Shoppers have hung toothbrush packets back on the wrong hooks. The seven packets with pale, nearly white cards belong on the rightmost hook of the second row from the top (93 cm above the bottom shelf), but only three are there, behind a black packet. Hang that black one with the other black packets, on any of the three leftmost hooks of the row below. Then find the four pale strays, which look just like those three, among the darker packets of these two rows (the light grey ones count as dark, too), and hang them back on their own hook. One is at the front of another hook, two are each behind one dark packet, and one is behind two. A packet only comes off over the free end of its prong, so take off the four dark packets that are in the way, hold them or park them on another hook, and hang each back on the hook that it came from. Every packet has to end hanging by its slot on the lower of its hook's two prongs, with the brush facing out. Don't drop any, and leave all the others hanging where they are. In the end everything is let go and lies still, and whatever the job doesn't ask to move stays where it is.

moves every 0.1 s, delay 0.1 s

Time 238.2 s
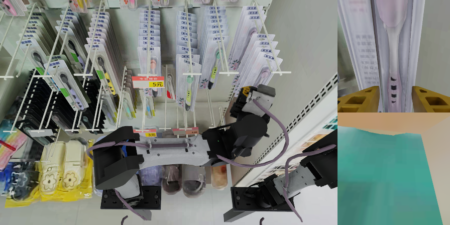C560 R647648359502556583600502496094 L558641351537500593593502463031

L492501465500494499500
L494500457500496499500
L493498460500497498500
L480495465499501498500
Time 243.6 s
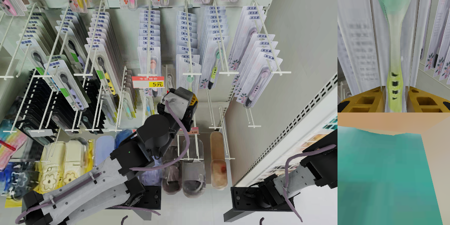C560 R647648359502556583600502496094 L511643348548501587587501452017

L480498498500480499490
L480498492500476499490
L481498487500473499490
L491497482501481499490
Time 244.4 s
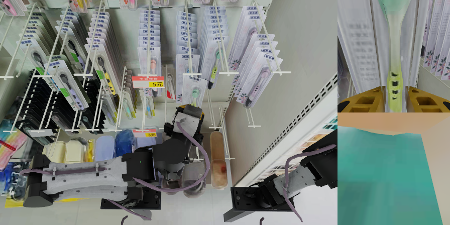C560 R647648359502556583600502496094 L512641334536499593593500464017

L490496472501506497490
L507501474501508501490
L521504477500509503490
L524504481500509503490
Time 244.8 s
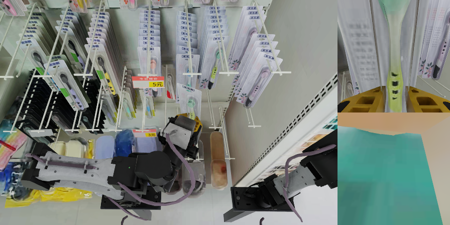C560 R647648359502556583600502496094 L513638326545497589589497455017

L532500485500508502490
L536492489499507500490
L538490490499507500490
L530496501499502500490
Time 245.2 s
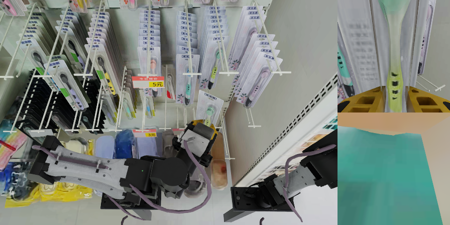C560 R647648359502556583600502496094 L526639322552499586586503448017

L520499511499496499490
L509498513499495498490
L502500513499492498490
L496500513499491497490
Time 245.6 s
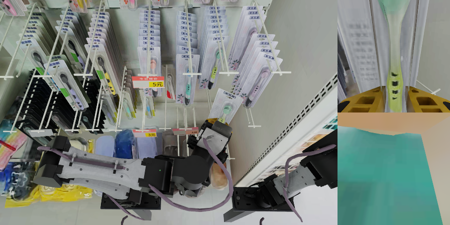C560 R647648359502556583600502496094 L531639325548500588588504452017

L494501514499489497490
L492501513499489498490
L493501510499492498490
L496501508499492498490
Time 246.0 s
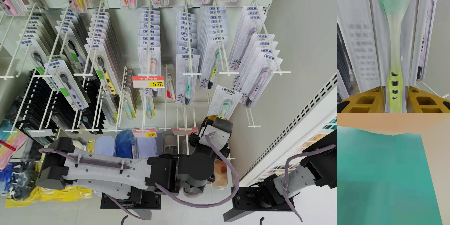C560 R647648359502556583600502496094 L530640328542500591591504458017

L499501507499491497490
L501503507499489498490
L500503507500488498490
L498501506500490498490
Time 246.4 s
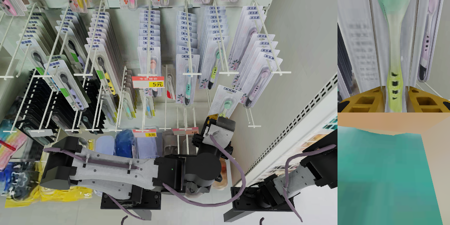C560 R647648359502556583600502496094 L532642329535500594593503465017

L495500505500493499490
L494499504500495500490
L495498503500496499490
L496498503500497499490
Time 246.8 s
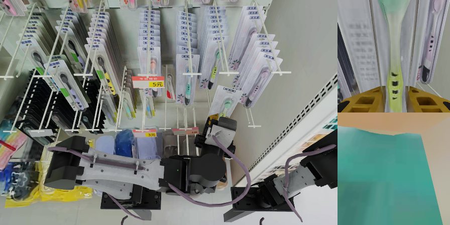C560 R647648359502556583600502496094 L532642330532499595595502468017

L496498503
L497498502
L499499501
hold
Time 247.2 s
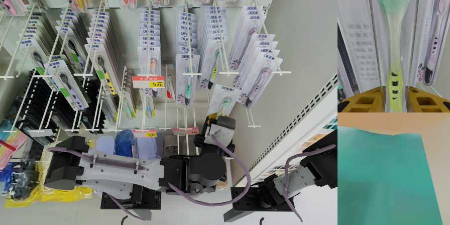C560 R647648359502556583600502496094 L531642330530499595595501470017

hold
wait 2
L501500503
L502500506
L503500505500502500490
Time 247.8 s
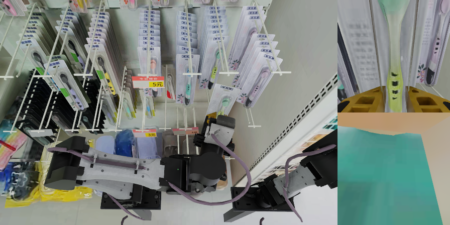C560 R647648359502556583600502496094 L530642332527499596596502473018

L504500505
L504500505500504500490
L504500505500503500490
L504500505500504500490
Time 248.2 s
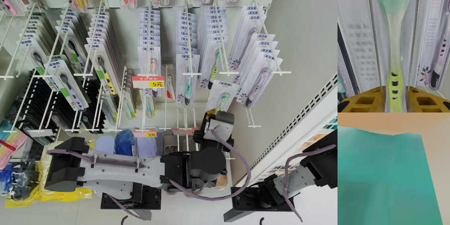C560 R647648359502556583600502496094 L530642334527499596596502473018

L504500506500504500490
L504500506500504500490
L504500505500504500490
L504500505500503500490
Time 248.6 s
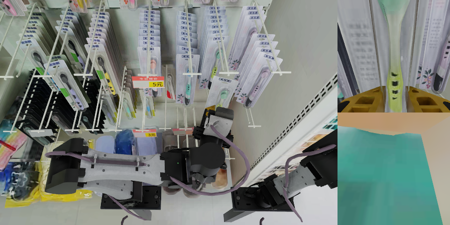C560 R647648359502556583600502496094 L530642337528499596596502472018

L504500505499503500490
L504500506499503500490
L504500506500504500490
L504501506500504499490
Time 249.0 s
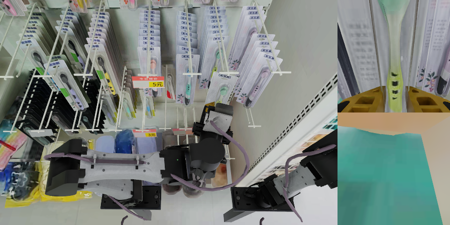C560 R647648359502556583600502496094 L530641339527499596596502473018

L505502505500504500490
L505502505499505500490
L505503505499505500490
L505502505499505500490
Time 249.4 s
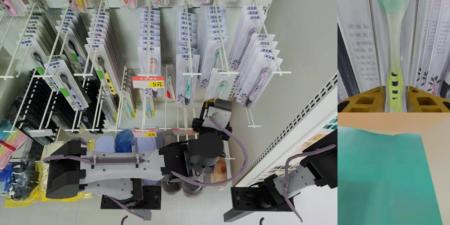C560 R647648359502556583600502496094 L530641342529500596596502471018

L505502504500505500490
L505502505500505500490
L505502505499506500490
L505502503499505500490
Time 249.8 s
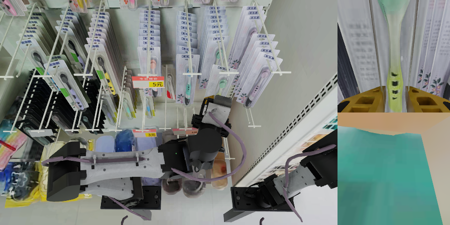C560 R647648359502556583600502496094 L530641345530500595595502470018

L506502503499505499490
L505501504500505499490
L504501505500505499490
L505502505499505500490
